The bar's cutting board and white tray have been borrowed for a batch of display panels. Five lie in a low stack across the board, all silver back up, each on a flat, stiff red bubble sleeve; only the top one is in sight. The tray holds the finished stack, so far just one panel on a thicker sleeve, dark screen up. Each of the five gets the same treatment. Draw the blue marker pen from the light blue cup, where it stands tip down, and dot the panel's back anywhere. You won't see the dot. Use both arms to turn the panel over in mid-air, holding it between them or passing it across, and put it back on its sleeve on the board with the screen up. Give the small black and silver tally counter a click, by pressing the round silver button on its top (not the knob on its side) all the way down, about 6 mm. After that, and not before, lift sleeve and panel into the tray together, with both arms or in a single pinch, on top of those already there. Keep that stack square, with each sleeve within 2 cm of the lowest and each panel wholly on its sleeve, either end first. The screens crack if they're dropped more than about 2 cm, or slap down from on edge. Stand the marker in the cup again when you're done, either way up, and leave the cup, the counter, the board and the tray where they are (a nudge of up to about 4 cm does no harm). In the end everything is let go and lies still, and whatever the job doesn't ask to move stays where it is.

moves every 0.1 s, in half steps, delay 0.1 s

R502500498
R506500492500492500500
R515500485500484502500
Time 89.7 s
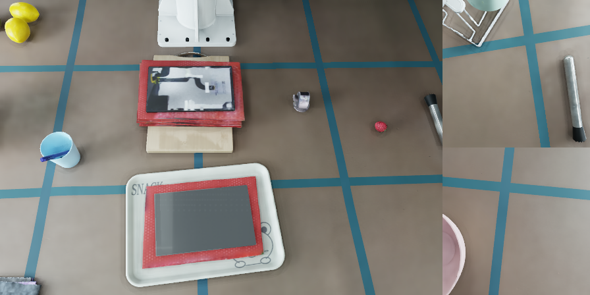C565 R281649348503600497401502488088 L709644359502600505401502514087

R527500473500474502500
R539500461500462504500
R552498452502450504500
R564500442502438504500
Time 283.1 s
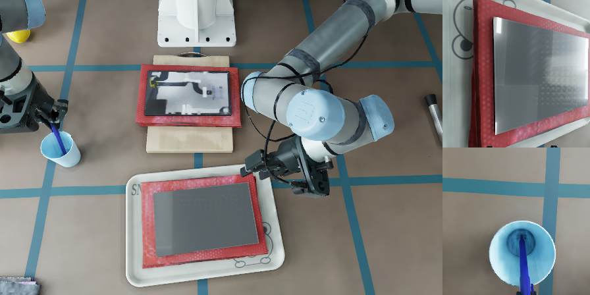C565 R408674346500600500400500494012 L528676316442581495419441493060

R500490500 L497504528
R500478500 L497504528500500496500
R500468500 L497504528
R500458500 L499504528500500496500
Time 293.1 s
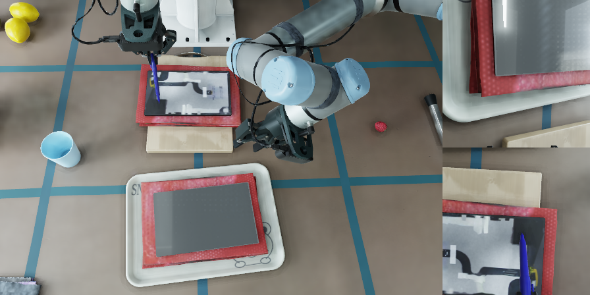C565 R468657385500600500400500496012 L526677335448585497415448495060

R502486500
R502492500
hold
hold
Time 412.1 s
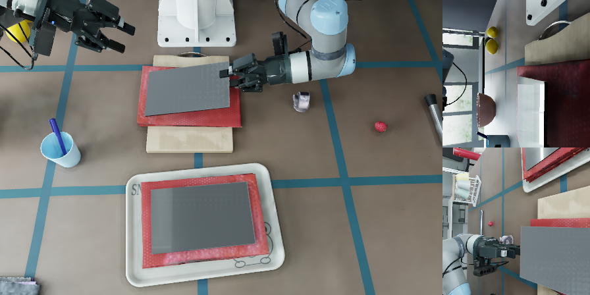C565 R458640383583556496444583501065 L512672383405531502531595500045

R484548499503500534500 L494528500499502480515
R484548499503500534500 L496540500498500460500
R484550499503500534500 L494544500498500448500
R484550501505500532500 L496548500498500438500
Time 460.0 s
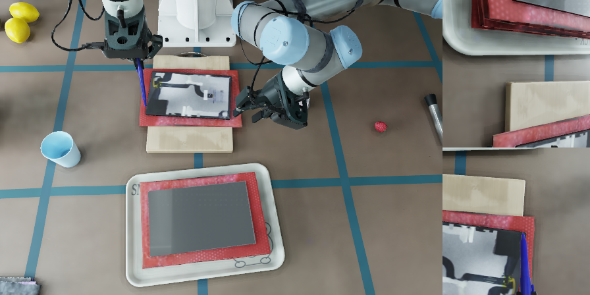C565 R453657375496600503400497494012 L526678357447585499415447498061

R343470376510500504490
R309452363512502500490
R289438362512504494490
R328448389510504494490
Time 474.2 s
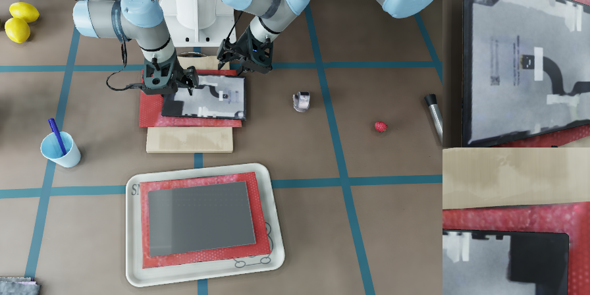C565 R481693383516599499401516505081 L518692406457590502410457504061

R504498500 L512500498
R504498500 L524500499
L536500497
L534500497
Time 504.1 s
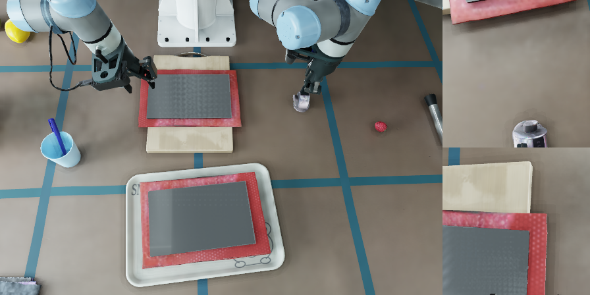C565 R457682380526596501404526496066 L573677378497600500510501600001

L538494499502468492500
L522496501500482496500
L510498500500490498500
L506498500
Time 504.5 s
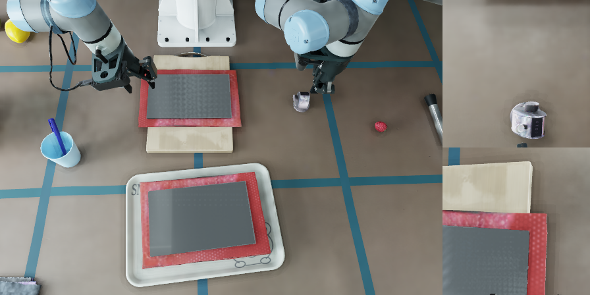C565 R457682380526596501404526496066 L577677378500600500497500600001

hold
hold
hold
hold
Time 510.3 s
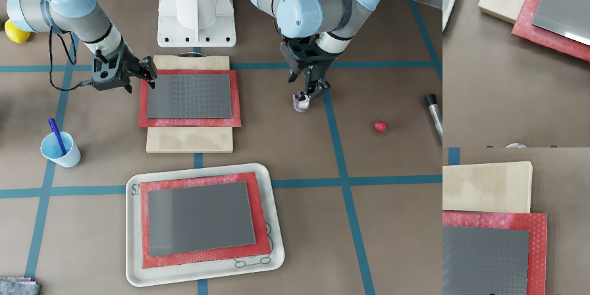C565 R457682380526596501404526496066 L561675376483598496458496591060

L422528505513432535500
L418526507517432535500
L416524511521432537500
L413522513525432537500
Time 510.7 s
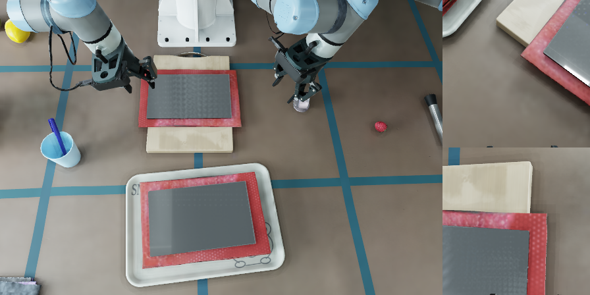C565 R457682380526596501404526496066 L551679376470595495436484575060

L413518515527432537500
L415516517531434535500
L417512519533436535500
L419510521533440533500
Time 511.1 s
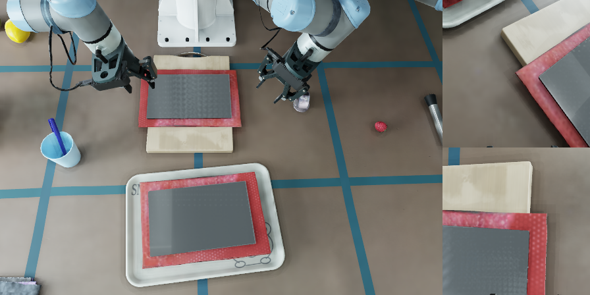C565 R457682380526596501404526496066 L541681378457590495421466551060

L421506521535444533500
L425504521535448531500
L431502521535452529500
L437500522533456527500
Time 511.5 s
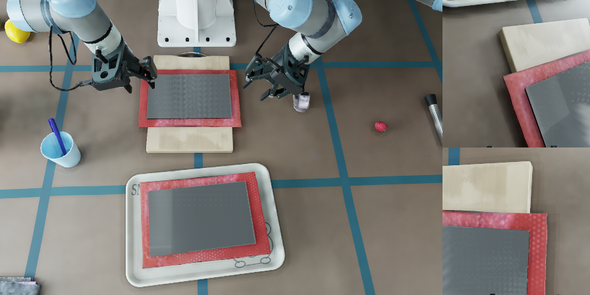C565 R457682380526596501404526496066 L532682380446584496418449526060

L443498522531462523500
L451496520529468521500
L459496518525474517500
L467496515521478515500
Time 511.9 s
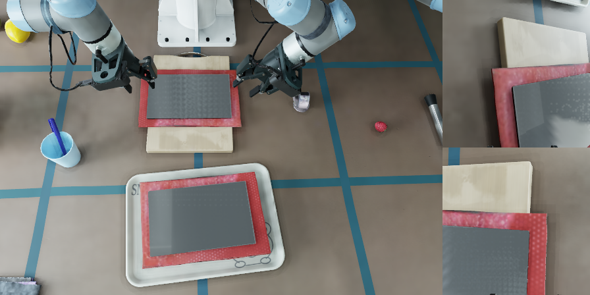C565 R457682380526596501404526496066 L525681382439579497421439507060

L478498511516484511500
L486498509510490506500
L492500508506494504500
L496500506
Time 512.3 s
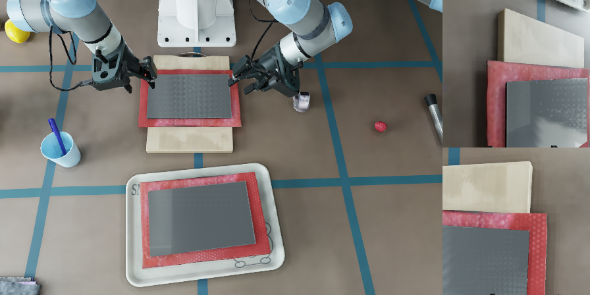C565 R457682380526596501404526496066 L522681383436577498423436498060

L498500504
hold
hold
hold
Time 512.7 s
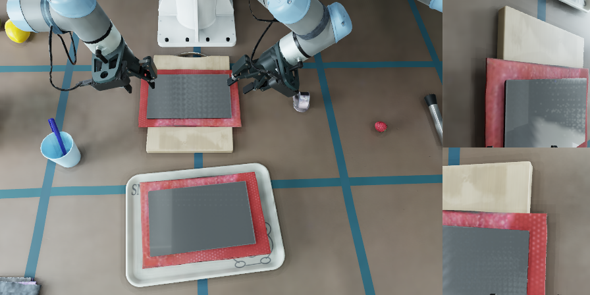C565 R457682380526596501404526496066 L522681383435576498424435497060

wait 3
R502510500 L500508500
R504522500 L500516500
R506532500 L500524500
R506538498500502500500 L500530500
R506542498 L500532498
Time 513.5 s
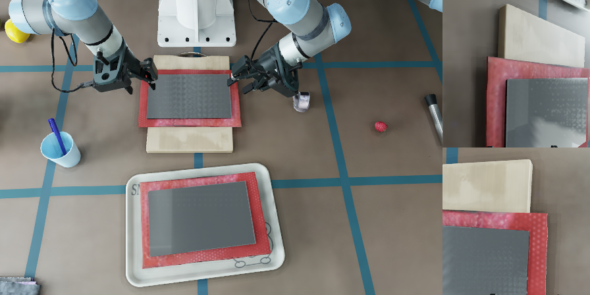C565 R457685380526596502404526496066 L522683383435576498424435497060

R506542498 L500532498
R506534500 L500526498
R504532500 L500526500
R504528500 L500526500
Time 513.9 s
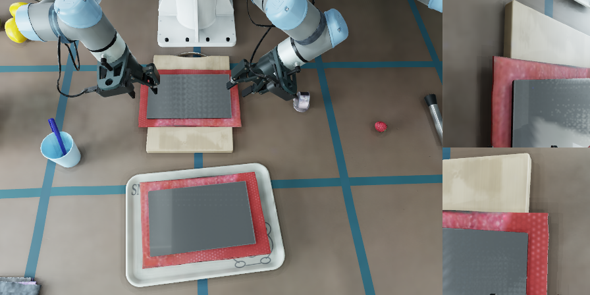C565 R458690380526597501404526497066 L522686383435576498424435497060

R502526500 L500526500
R504522500 L500524500
R506516500 L496518500
R508510500 L492512500
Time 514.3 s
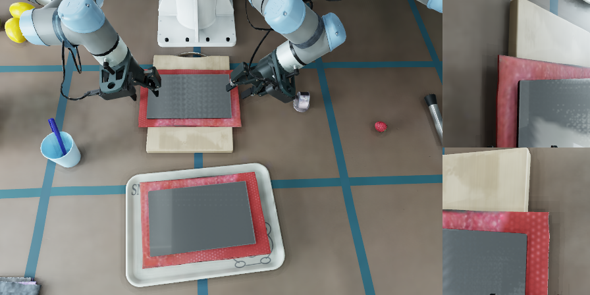C565 R458692380526597501404526497066 L522689383435576498424435497060

R510506500 L488508500
R512504500 L484504497
R510502500 L486502497
R510500500 L486502497
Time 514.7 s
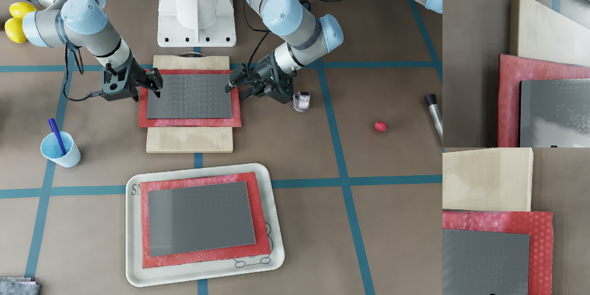C565 R460693380526596501404526497066 L520690383435576498424435497060

R510500500 L486500497
R508500500 L488500500
R508502500 L490500500
R508502500 L490500500
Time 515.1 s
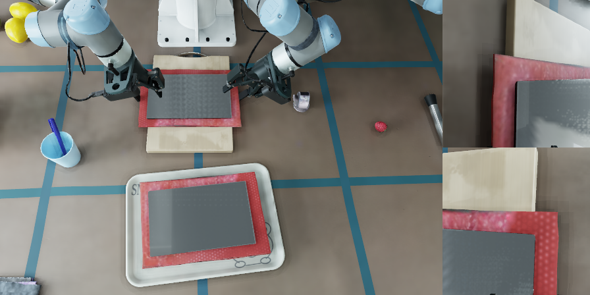C565 R461693380526596501404526497066 L519690383435576498424435497060

R506502500 L492500500
R504500500 L494500500
R504498500 L494498500
R504496500 L494496500
R502484500 L494484500
R502472500 L496472500
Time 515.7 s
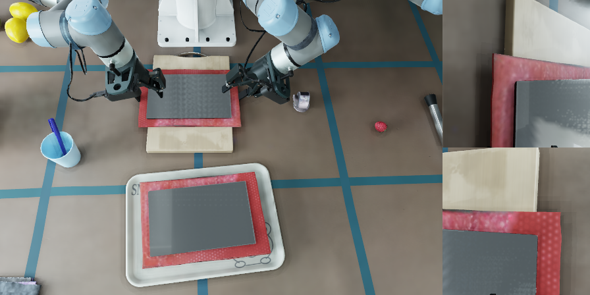C565 R461693380526597501403526497066 L519690383436577498423436497061

R502472500 L496472500
R502476500 L496476498
R502482498 L496482498
R502488498 L496490498
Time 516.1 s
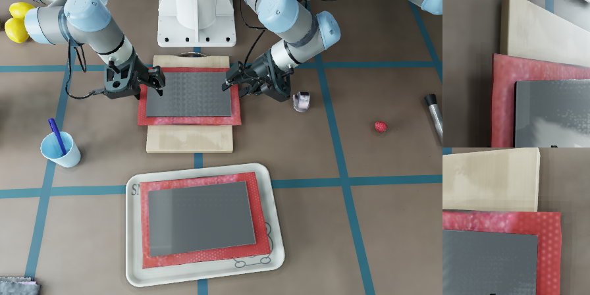C565 R461691381526597501403526497066 L519687383436577498423436497061

R502492498 L496492498
R504494498 L496494498
R504494498 L496494498
R504494498 L498494498
R504494498 L498494498
R504494498 L498494498
R504494498 L498496498
R504494498 L498496498
R504494498 L498496498
R504494498 L498496498
R504494498 L498496498
R504494498 L498496498
R504488488 L498490488
R507484478 L501486476
R507480468 L501482466
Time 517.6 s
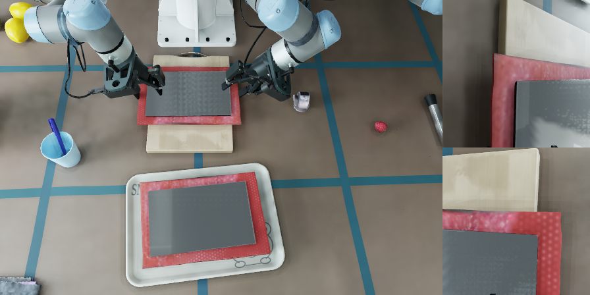C565 R461690380526597501403526497066 L519686383436577498423436497061

R509478460 L504482460
R510480456 L504480456
R510480452 L504480456
R510480452 L504480454
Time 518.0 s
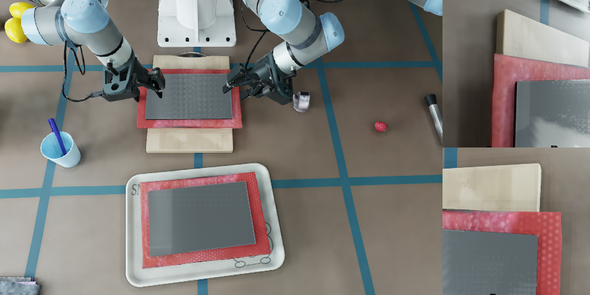C565 R462688376526597501403526497066 L519685378436577498423436497061

R510480452 L502482454
R508480452 L502482454
R508480452 L502482454
R510480450 L502482454
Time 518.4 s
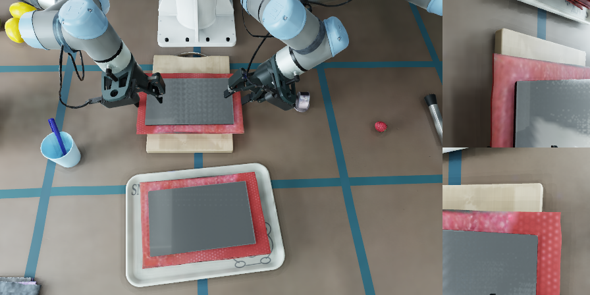C565 R462686370526597501403526497066 L520683373436577498423436497061

R510480452498498500500 L504482454498498500500
R510480452 L504482454
R510480452 L504482454
R510480452 L504480454
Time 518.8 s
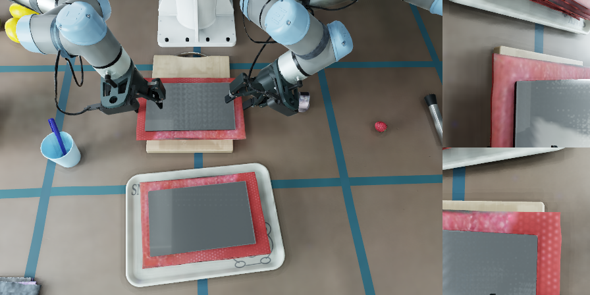C565 R463684365525597501403525496066 L520681368436577497423436496061

R510480452 L504480454
R510480452500498498500 L504480454
R510480452 L504480454
R508480452 L502482454
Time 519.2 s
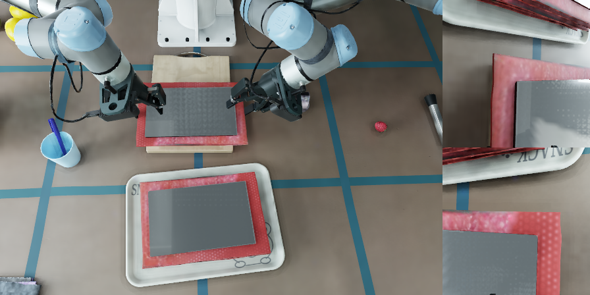C565 R464682359525597501403525496066 L521679363436577497423436496061

R508480450 L502482454
R508482450 L502482454500498502500
R510482450 L504484452
R510484450500498500500 L504484452
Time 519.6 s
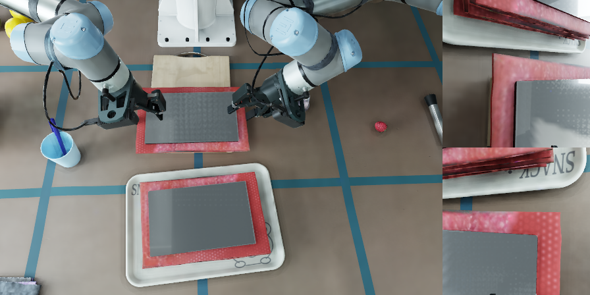C565 R464681354526597501403526496066 L522677358436577496423436496061

R510484450 L504486452
R510486450 L504486452
R510486450 L504488452
R510488450 L504490452
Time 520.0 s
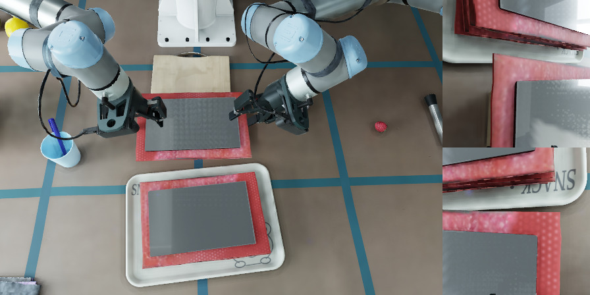C565 R465680348525597502403525495066 L522676352436577496423436495061

R510490450500498498500 L504490452
R510492450 L504492452
R510492450 L504494450
R510492450 L504494450500498500500
